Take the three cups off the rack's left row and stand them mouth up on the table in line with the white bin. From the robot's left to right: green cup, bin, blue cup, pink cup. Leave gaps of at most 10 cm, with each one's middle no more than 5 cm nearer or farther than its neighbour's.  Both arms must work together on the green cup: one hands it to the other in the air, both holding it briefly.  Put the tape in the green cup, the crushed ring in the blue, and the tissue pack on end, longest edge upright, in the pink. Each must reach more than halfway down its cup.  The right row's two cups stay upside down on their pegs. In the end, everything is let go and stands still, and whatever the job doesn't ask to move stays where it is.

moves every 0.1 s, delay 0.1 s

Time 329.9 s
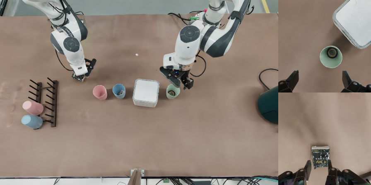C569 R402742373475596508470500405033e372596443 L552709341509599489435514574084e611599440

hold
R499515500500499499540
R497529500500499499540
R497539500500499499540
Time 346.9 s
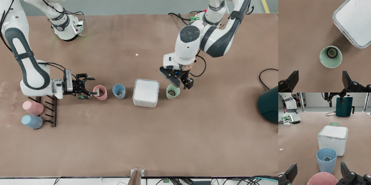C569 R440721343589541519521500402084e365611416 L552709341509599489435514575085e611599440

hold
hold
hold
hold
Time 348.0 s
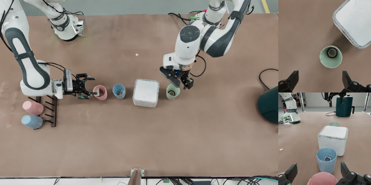C569 R440721343589541519521500402084e365611416 L552709341509599489435514575085e611599440

done
